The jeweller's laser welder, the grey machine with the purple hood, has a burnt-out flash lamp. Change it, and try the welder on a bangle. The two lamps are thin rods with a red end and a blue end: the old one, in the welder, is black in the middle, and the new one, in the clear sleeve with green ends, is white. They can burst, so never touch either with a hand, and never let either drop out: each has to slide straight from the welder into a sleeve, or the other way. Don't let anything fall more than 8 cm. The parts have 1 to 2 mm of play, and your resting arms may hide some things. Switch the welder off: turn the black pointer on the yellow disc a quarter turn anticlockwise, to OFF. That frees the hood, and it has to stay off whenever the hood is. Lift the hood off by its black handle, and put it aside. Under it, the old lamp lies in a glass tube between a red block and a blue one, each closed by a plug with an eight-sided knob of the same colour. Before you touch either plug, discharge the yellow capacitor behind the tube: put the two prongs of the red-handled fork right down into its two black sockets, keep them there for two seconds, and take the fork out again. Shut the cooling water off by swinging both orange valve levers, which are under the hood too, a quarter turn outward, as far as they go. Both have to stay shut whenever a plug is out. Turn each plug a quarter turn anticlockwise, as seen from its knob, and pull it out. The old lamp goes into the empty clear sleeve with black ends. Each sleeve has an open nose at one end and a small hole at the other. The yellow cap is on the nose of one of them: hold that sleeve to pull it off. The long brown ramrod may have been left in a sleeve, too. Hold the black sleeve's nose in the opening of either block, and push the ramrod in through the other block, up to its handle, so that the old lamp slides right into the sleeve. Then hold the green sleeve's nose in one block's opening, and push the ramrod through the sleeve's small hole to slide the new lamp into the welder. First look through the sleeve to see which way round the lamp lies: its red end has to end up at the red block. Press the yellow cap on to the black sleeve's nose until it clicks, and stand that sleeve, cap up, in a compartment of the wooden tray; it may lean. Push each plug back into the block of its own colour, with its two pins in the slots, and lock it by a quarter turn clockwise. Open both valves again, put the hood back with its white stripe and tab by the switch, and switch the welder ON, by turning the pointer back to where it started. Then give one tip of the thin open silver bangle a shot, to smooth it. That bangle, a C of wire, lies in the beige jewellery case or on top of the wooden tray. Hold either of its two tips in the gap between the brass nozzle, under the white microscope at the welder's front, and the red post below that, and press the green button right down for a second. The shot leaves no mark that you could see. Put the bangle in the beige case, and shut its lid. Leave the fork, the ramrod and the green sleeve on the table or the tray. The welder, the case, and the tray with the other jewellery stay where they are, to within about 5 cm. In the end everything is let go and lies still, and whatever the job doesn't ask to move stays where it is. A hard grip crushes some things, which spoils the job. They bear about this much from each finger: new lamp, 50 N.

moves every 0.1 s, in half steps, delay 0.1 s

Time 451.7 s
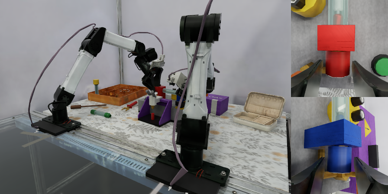C515 R548562481463531588541421545035 L515563508559570460436511424034

R500500500500500500473 L500498500501500498473
R500500500500500500473 L500498500501500498473
R500500500500500500473 L500498500501500498473
R500500500490500508490 L499498502511500490490
R500500500479500517490 L501498503522500479490
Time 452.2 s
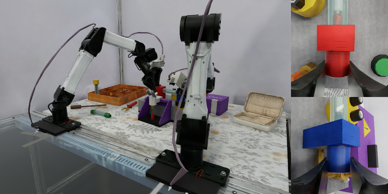C515 R548562481464531588541421545029 L515563508559570460436511424028

R501500498469500525490 L501498503532500473490
R499502497464500532490 L504496506537498471490
R498502495463500534490 L504496506537498471490
R498502495463500534490 L504494506538498469490
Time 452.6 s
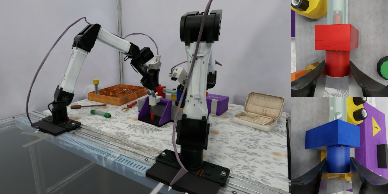C515 R548562481460539583549432555028 L516563508569565469439531427028

R495502496465498534490 L504494506538498469490
R495502496464498536490 L502494505540498470490
R495502496464498536490 L502494505540498470490
R495502496464498536490 L502496505539498472490
